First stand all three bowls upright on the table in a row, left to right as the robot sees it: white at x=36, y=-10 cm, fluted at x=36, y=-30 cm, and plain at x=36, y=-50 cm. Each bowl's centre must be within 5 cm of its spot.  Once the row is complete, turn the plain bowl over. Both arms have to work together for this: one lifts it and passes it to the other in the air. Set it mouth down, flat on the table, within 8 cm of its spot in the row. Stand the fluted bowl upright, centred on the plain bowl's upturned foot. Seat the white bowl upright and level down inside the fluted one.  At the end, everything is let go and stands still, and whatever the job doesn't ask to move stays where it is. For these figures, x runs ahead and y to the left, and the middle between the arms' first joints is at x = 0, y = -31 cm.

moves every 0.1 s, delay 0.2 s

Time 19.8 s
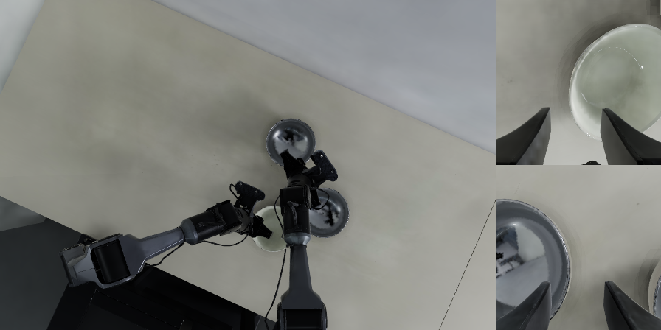C588 R540808251521593530553515417040 L505812216526596486585471456039

R499508510 L501511505
R500515513 L504519505
R502521513 L506527504
R503522510 L506529501
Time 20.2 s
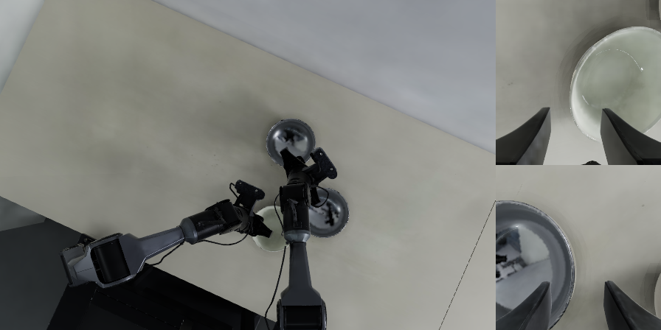C588 R540811253521593530553515417040 L505813217527595487585470456039

R505521509 L505527499
R505514506 L504520498
R505509505 L504515497
R505503503501501500460 L502510498500500501461
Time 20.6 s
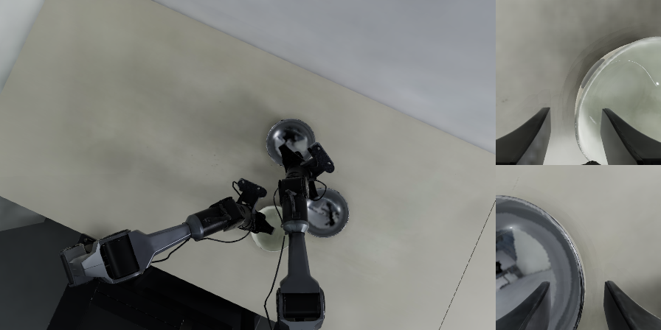C588 R539818256520593530554515417040 L506820218526596487585470456039

R505501502501501500460 L502508498500500501461
R505500501501501500476 L501506498500500500476
R505500500501501500495 L501506498
R505500500 L501506498
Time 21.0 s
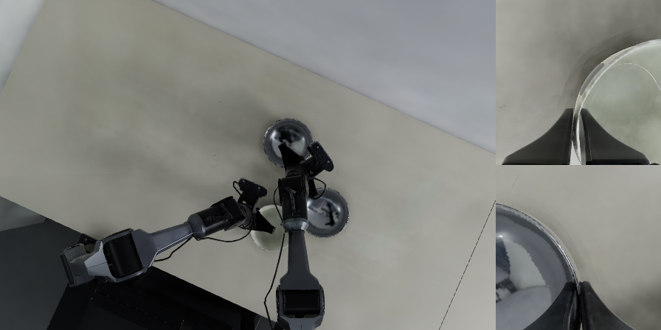C588 R539819257520593530555515418005 L507821218527595487585470457004

R505499500 L500506498
R504489499 L500495497
R503479499 L499485497
R502471499 L499476497
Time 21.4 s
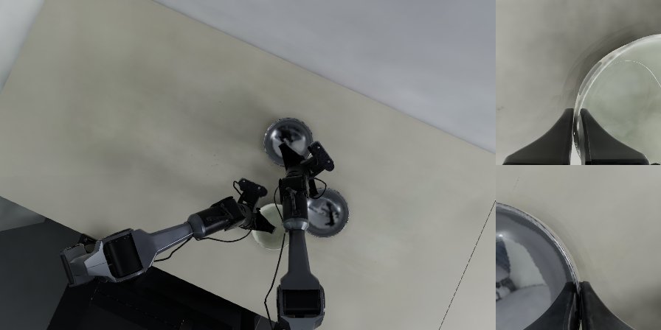C588 R540819257520593531554516418005 L507821218527595487585470457004

R501463499 L500467498
R500468500 L502470500
R499478500 L503478501
R498487500 L503486501
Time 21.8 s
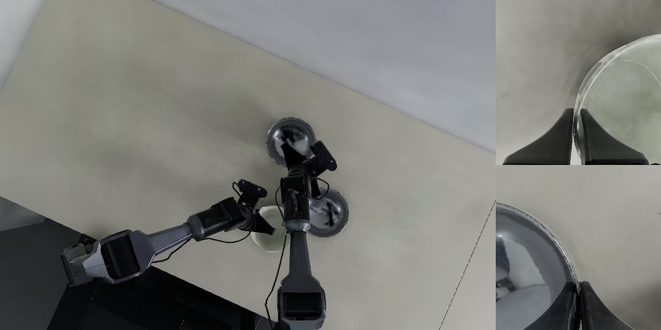C588 R541813257521593530555514418005 L506816217525596486586471457004

R498490499 L502489501
R498490500 L502489501
R499491500 L502490501
R499493501 L502491501
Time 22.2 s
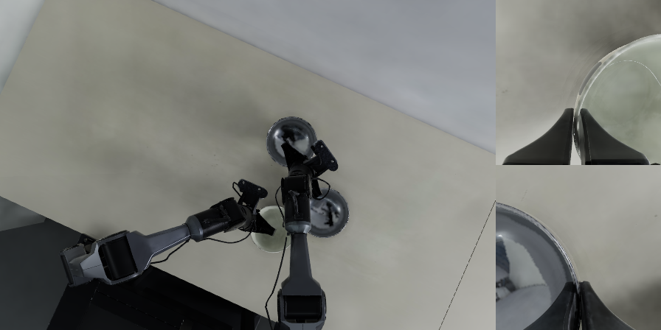C588 R541811256521593530554514417005 L506815217525596486586471457004

R500496501 L502494501
L501497500
hold
hold
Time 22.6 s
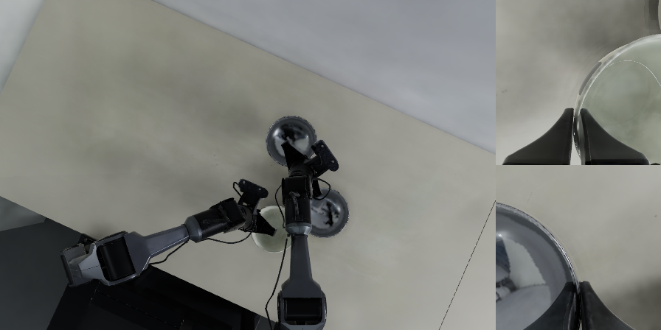C588 R541809257520593531554516417005 L507813217526596487585471456004

hold
L491499507
L481499515500499500496
L471500522500498501496
L466501528500497501496
L469501526499497500496
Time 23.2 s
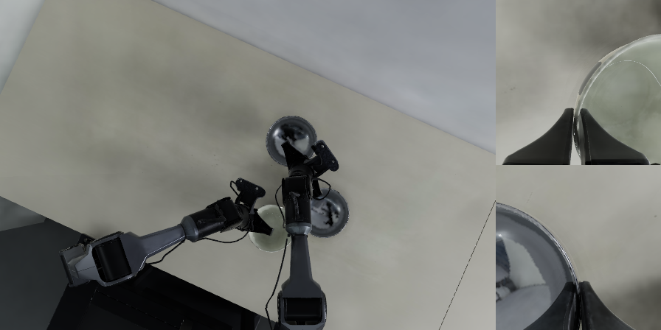C588 R541809257520593531554516417005 L502812220525596487585472456004

L470501526499497499496
L469501526500497498496
L467502528500496498496
L477502520500497499496
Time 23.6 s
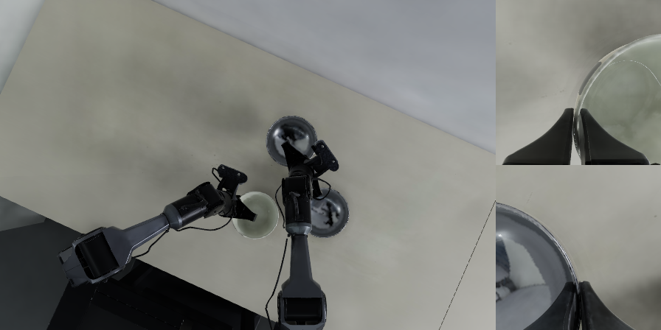C588 R541809257520593531554516417005 L491812229525596487587472459004

L477502520500497499496
L473502523500497499496
L467502526500497499496
L476502520
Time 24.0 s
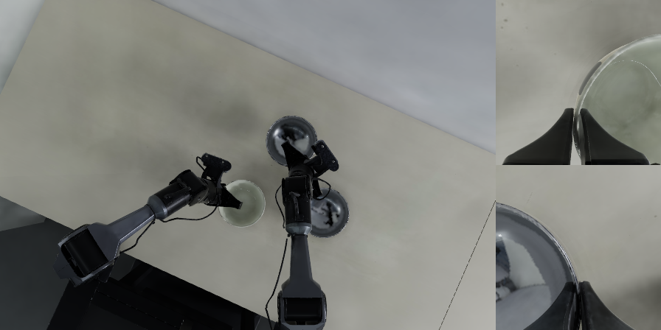C588 R541809257520593531554516417005 L482811236525596488588472461004

L476503520499497499496
L472503522499497499496
L466504525499497499496
L474504517
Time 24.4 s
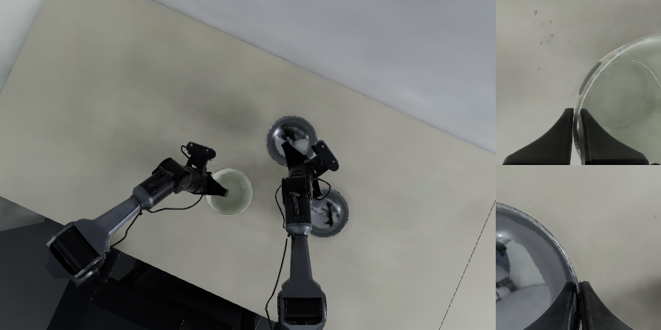C588 R541809257520593531554516417005 L474811244526596490589472463004

R495500495 L474505516499498500496
R490499490 L471505518498497500496
R485499486 L466506522498497500496
R487499491 L474506516498497500496
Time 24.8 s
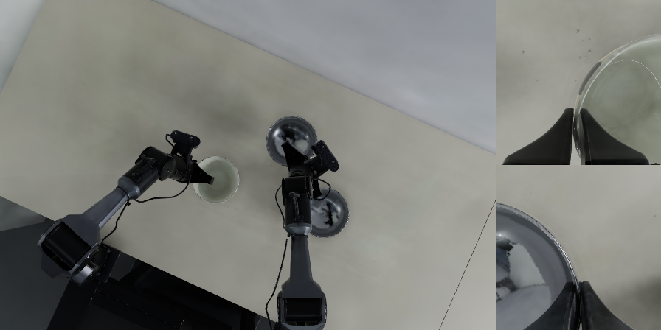C588 R541809255520593530554515417005 L465812252527596491589472465004

R481499488 L474509515498498500496
R476499482 L471512516498497500496
R474499480 L470514517497497500496
R470500477 L473517515497497500496
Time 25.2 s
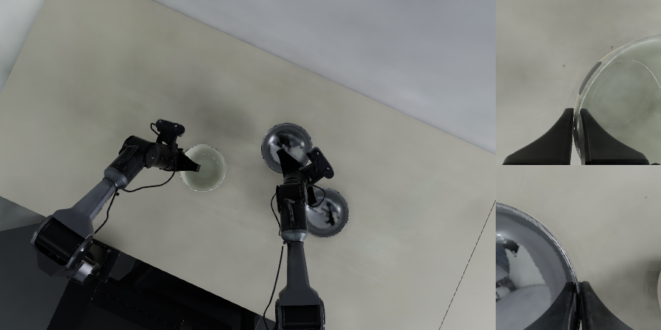C588 R535809250520594529553514416005 L456812259528596493590472467004

R468500475 L477520512497498500496
R468501474501500499496 L480520510497498500496
R468505474 L485520507497499500496
R468508474 L489519505
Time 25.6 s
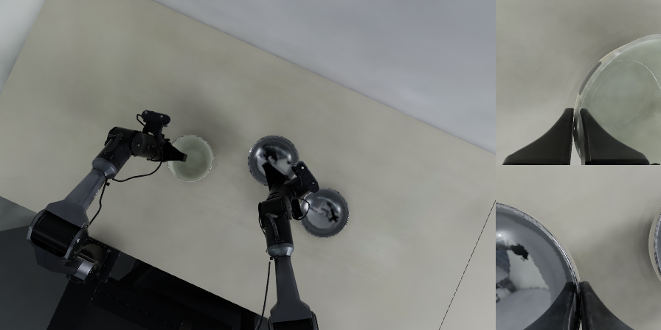C588 R526808241520594529553514416005 L448815265527596493591472469004

R472510477 L492517503
R477512481 L494515502
R481512486 L496513500
R485512488 L497512499
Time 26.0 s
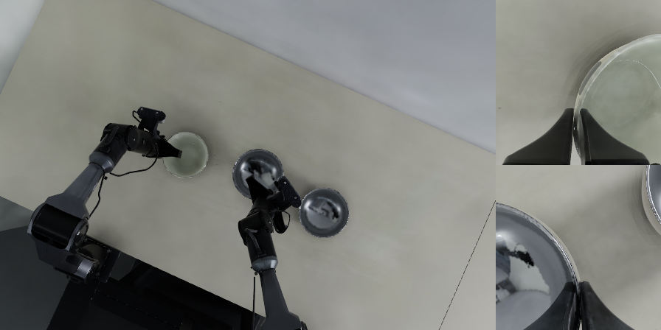C588 R516811233521593529553514416005 L446819267527596492591472469004

R488510491 L497511499498498500496
R491510494 L497511498498498500496
R492510496 L497510498498498500496
R493510496 L497510498498498500496
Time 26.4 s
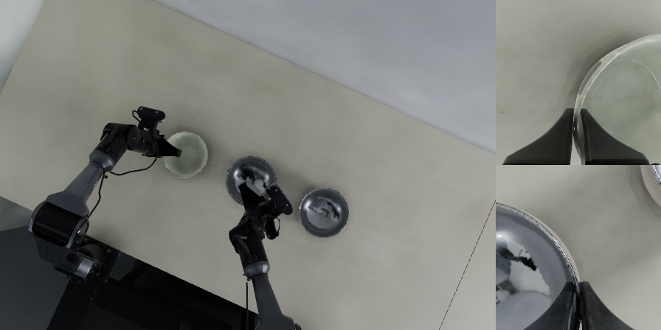C588 R513814230522593529552514416005 L446820267527596492591472469004

R494511496 L498510498498498500496
R496510497 L498509498498498500496
R497511497 L498509498498498499496
R497513497 L498509498498498499496
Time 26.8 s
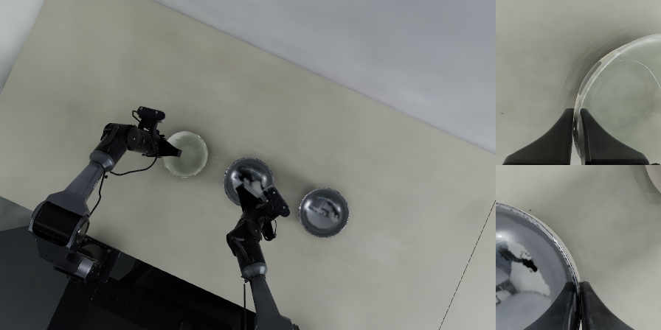C588 R511815229521593530552516416005 L446820267527596493591472469004

R497512497499498500526 L498507498498499500526
R497512497499498500526 L499503499499499500526
R498511497498498499517 L499503499499499500518
R499511496 L499502500
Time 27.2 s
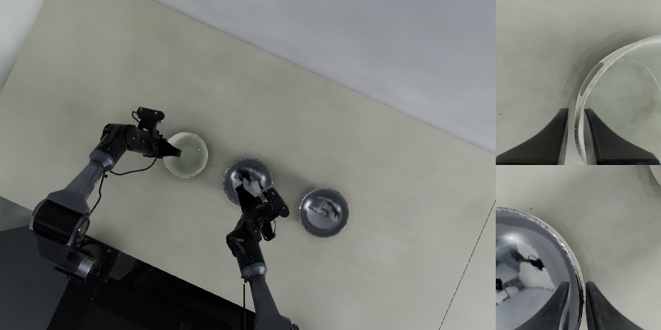C588 R511816230520593532552517417027 L445822267528596491591471471027

R500511495
R500511495
R500510495
R500507497
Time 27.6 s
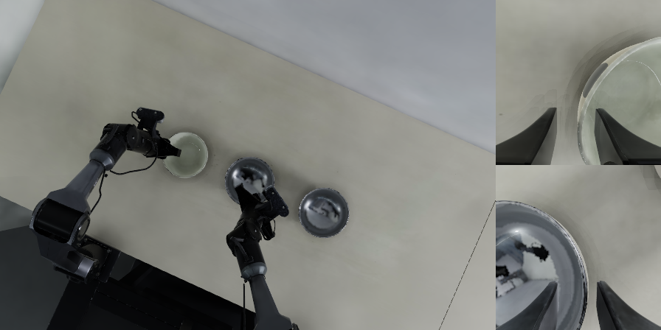C588 R511817230520593531553517417029 L445822267528596491591471472029

R499503498
hold
hold
hold
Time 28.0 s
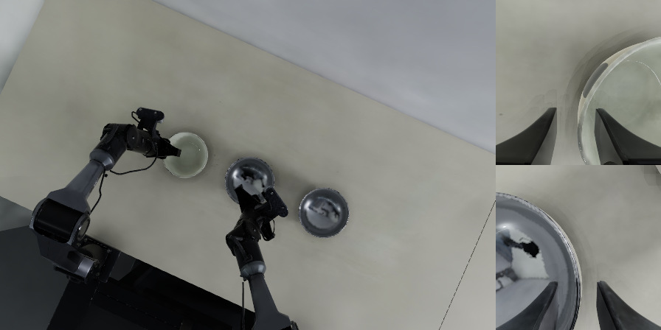C588 R511818229521593530553515417029 L445822267528596491591471472029

hold
R499492498 L498491500
R497484495 L496483500
R497476491499496500500 L496471500503497499500
R497469489499493500500 L496462499505494498500
R500471487497487499500 L501459495509490497500
R503476486496483498500 L505460488510487495500
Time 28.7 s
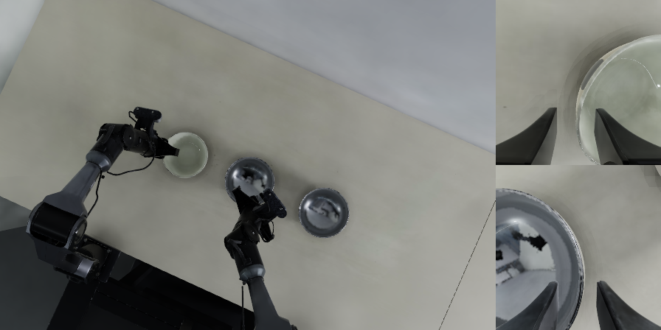C588 R509813228520593532557515420029 L445816267530595495592470474029

R508483485494480498500 L512462484512485493500
R512487485493479498500 L520463484513484490500
R511491489495486499500 L517474489510489492500
R512492490496485499500 L518475489509489490500
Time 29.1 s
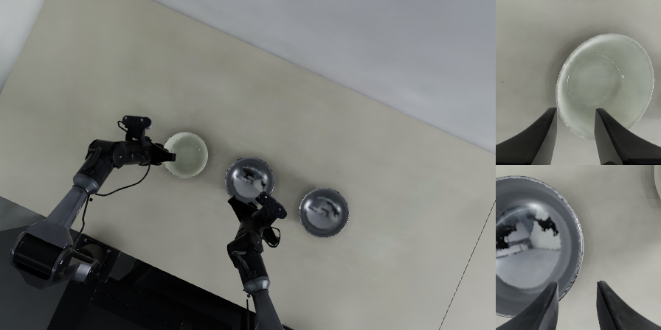C588 R509808225515594532572511432029 L446805263535594508593467483029

R514492490496483499500 L521472485510488488500
R512492491496487499500 L518476488508490490500
R512493491496486499500 L520474487507490487500
R513493490496483499500 L522471484507490484500
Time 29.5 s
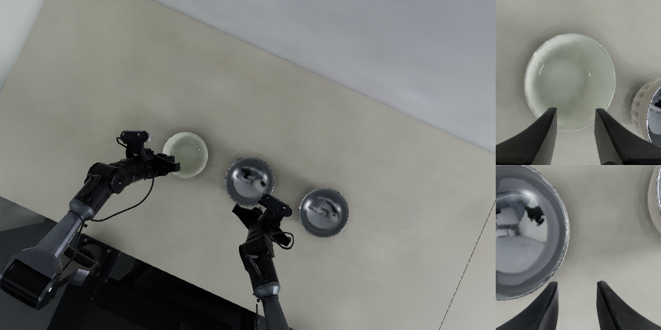C588 R514806222511595529586506449029 L452797258543587523590458493029

R511493491497486499500 L518475487506492487500
R513493491498485499500 L520473486505492485500
R515493490498482500500 L523471484505491482500
R512494492498486500500 L518476487504493485500
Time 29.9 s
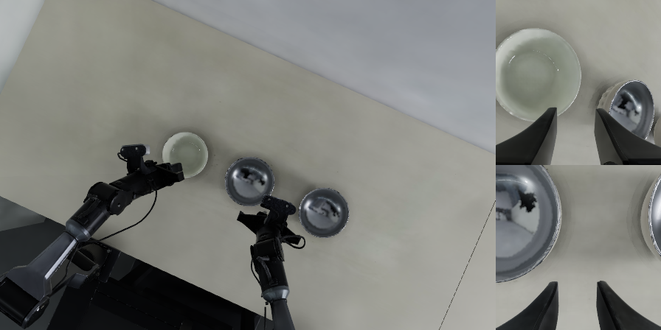C588 R517805219508596527593503463029 L457790253552579532584446498029

R511494492499484500500 L519474486503493483505
R513494491499482500500 L522471483502494481505
R512494493499486500500 L518476486502495485500
R512494493500485501505 L519474485500495483500
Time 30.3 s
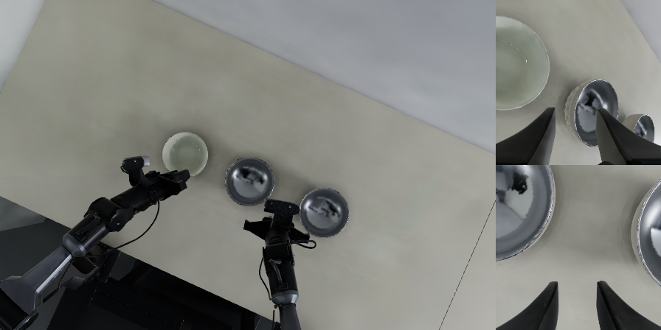C588 R522805216504597525599500483029 L464783247562568539573432503033

R514494491501482501505 L522471482499495480500
R511495492501486501500 L517476486500496484500
R511494493502484500500 L518474486499496483500
R514494493502482500500 L520471483497496480500
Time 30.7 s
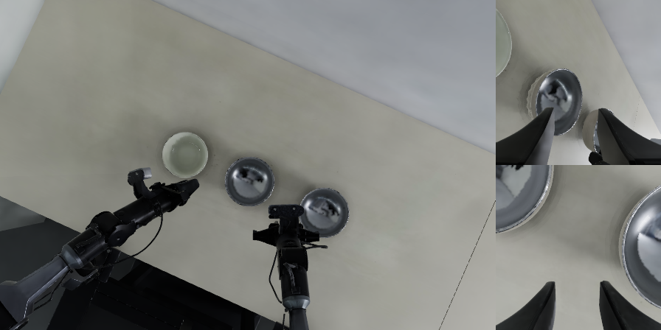C588 R526805214499597525600500502034 L470776242571557541559420508033

R518494492504478500500 L524467479495496476505
R519494491504477500500 L525465478493496475505
R518495491505476499505 L526465479491497474500
R518495491506476499505 L526465479491499474500
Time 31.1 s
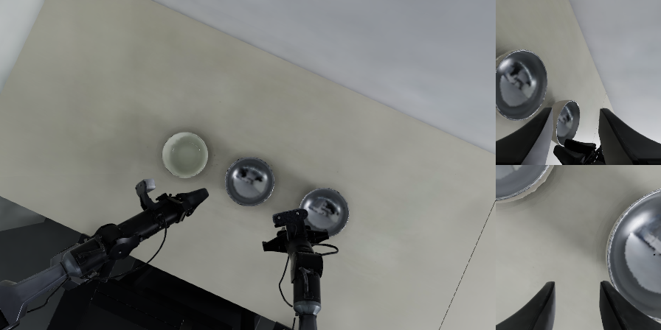C588 R532804211494597525597499524034 L477768236579544542541410516038

R519496491507476498500 L527465479491500475500
R519496492508476498500 L528467478491501476500
R519497493509477498500 L529469480489500477500
R518498494509478498500 L528468482489500478500
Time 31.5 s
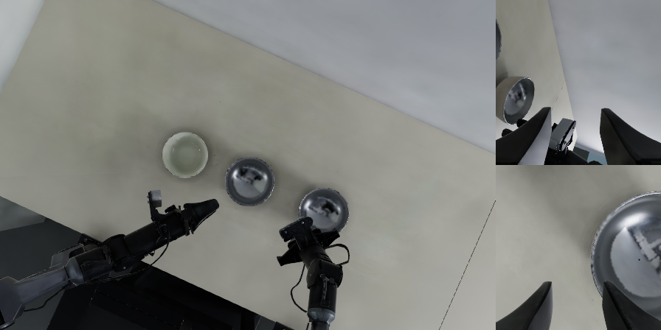C588 R538805207489595528586496550038 L485759229588527540516406529038

R512498497507485499500 L521474488492500484500
R509499499506488499500 L518478491493500486500
R507500500505490499500 L518481492494500488500
R507501500505490499500 L517482492494500488500
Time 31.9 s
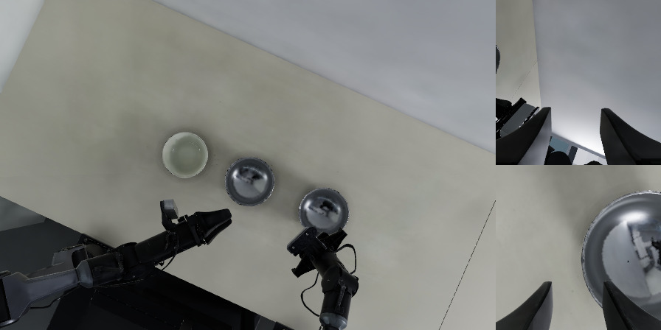C588 R543806205484594531574490567038 L492753225591516538499408539038

R507502501504492500500 L515483493495500490500
R505501502503495501500 L511486495497500492500
R503502502502497501500 L510488496498500494500
R502503502502497501500 L509489496498500494500
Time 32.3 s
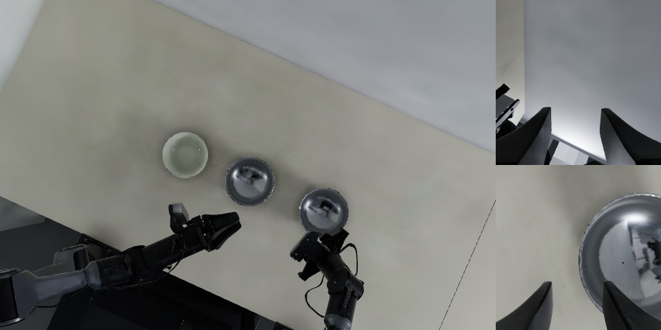C588 R545807204483593532565486574038 L497750223592510538491411545038

R502504502502497502500 L510489496498500494500
R502504502501497502500 L510488496498500493500
R502504502501497501500 L510488496498500493500
R502502502 L508489497498500494500
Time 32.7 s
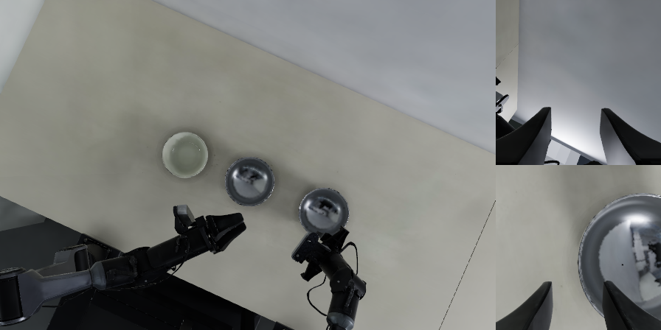C588 R546808204481593532561486578038 L499749223592508539487413548038

R501500503 L506490497499501496500
R501499503 L504491497500501497500
R501499503 L503492497
R501499503 L503493497
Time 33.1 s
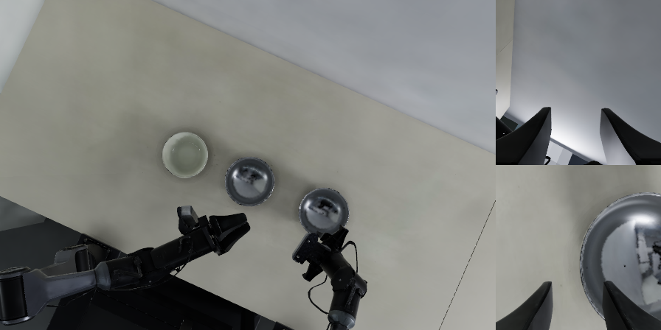C588 R546809204480593531559486579038 L501748223592506539484415550038

R501499503502502502500 L502493497
R501499503 L502494497
L501496498
L501497499
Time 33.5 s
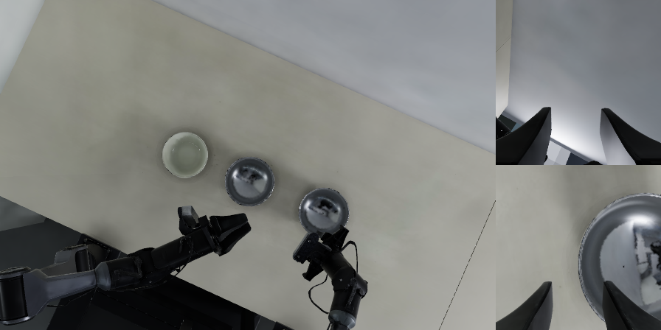C588 R546809204480592533560485578038 L501747222592505539483415550038

L500498499
hold
hold
hold
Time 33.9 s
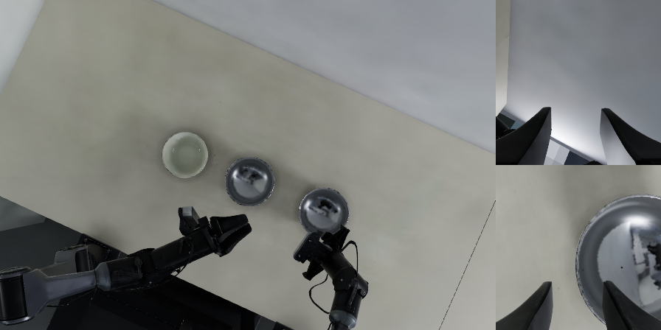C588 R546809205479592533561485578038 L501746222592504538483415550038

R497504503
R494509506
R492516509
R490521510
R490522509
R491521508
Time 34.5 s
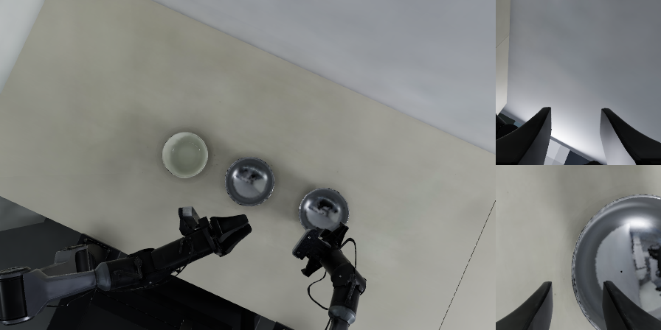C588 R545813207480592533562485577038 L501746222592504538483415550038

R493515506
R495510504
R496505502500499500461
R496502500500498500461
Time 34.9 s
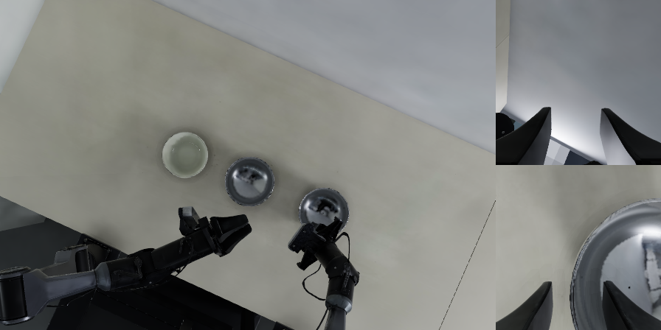C588 R544819209480592534562485577038 L501746222592504538483415550038

R496501500500498500477
R496500500499499500495
R496500500500499500495
R496500500500499500495
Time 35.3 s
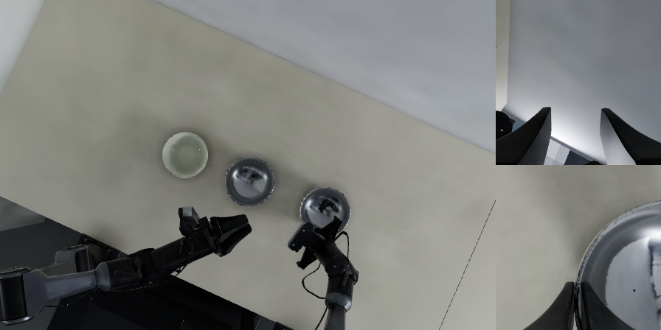C588 R544819209480592534561485577005 L501746222592504538483415550038

R497490500
R498480499
R500471500
R500464501
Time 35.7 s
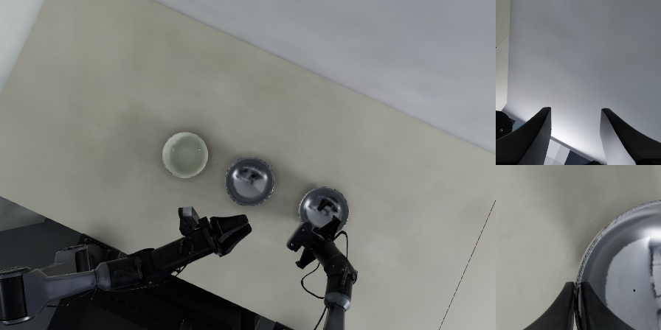C588 R543819209480592533562486577005 L501746222592504538483415550038

R501471502
R501481502
R501489502
R501491502
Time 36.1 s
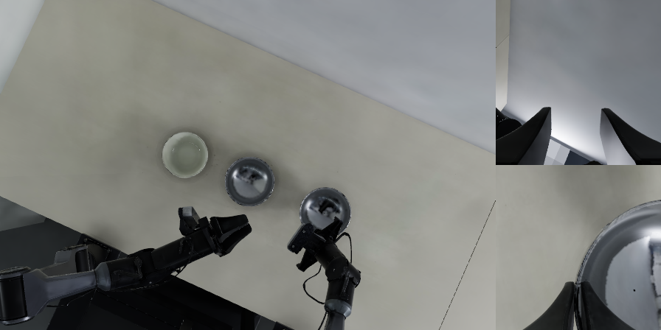C588 R543812209479592532561486578005 L501746222592504538483415550038

R502491503
R502491503
R501493502
R501496501
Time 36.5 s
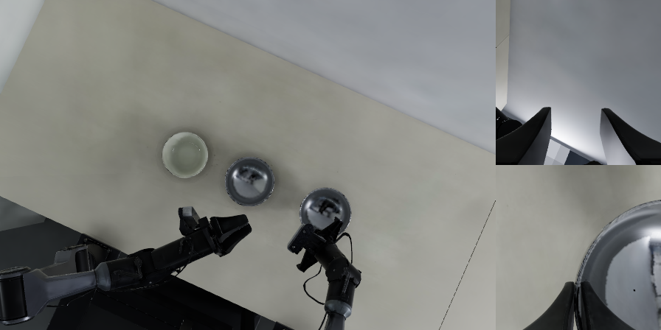C588 R543811209480592533561486578005 L501746222592504538483415550038

R501498500
hold
hold
hold
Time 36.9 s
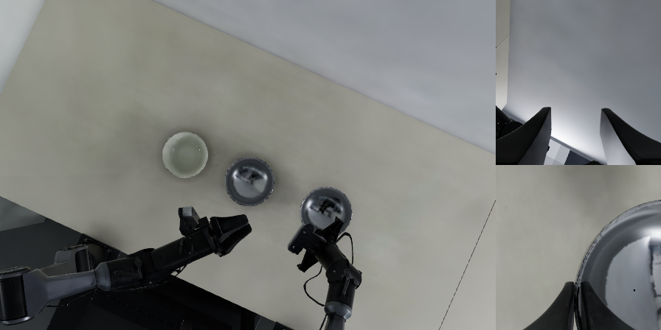C588 R543810210480592533561485578005 L501746222592504538483415550038

hold
R500499501501498497495
R500497501503496494495
R501495501505494489495
R501495501507493486495
R502495502509492483495
R503494502510491482495
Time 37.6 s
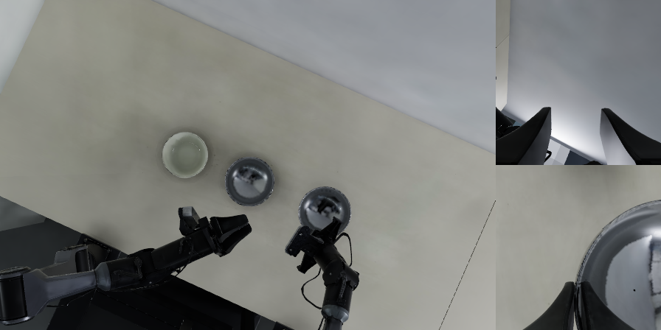C588 R542808209485592535554477581005 L501746222592504538483415550038

R503492503511491481495
R504491504512491482495
R504490505514490482495
R503490506514489483495
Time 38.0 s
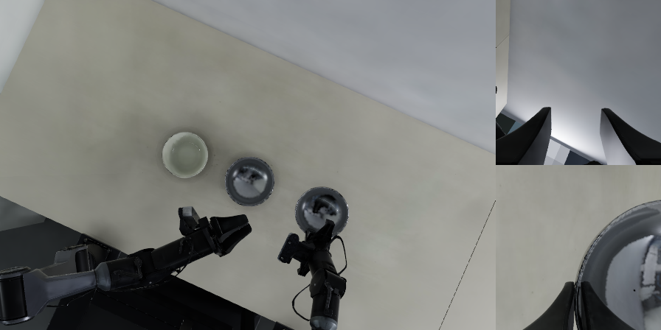C588 R543805209499590544538460583005 L501746222592504538483415550038

R502489507515489483495
R502488508516489484495
R502487509517489485495
R501485510517488485495
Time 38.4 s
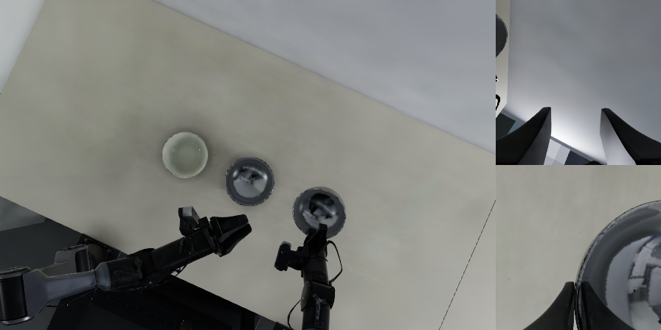C588 R543802210509582556518443581005 L501746222592504538483415550038

R500484511517487486495
R500483512518486486495
R500483513519485488495
R499482513519484490495
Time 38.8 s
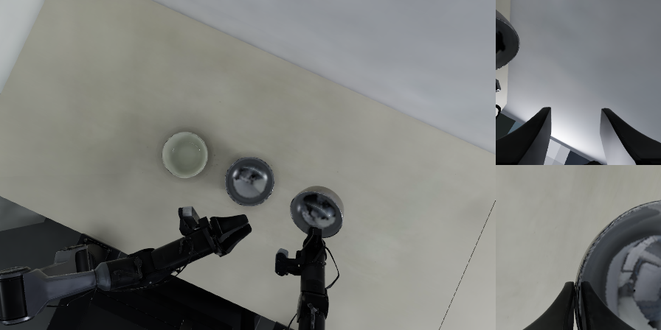C588 R544799212513571569498430572005 L501746222592504538483415550038

R496481514519483493495 L511503496500501501500
R495481515519483494495 L521506491500502501500
R495483514517484497495 L534509491
R495486513515484499495 L540511495499501501500
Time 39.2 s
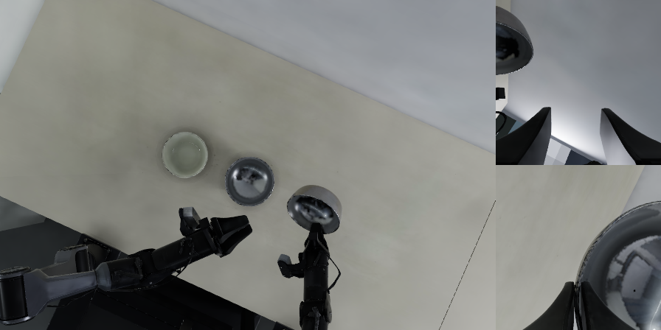C588 R545794215508555583476420555005 L504747220593504537484414549038

R494492510511486501495 L537510498
R493494509509487502495 L535508502
R494494508508488504495 L533506505
R495493508508490504495 L530505507
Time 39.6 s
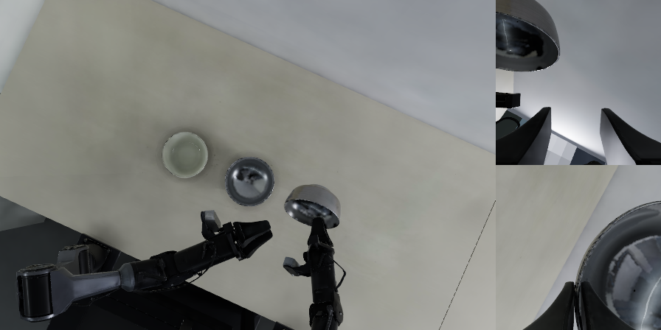C588 R545790218497545589467415542005 L514750218593505535486414549038

R495492507507491504495 L526505507499498499500
R496494506505494504495 L518505506
R497495505504495504495 L515504507
R497496504504495504495 L513502508
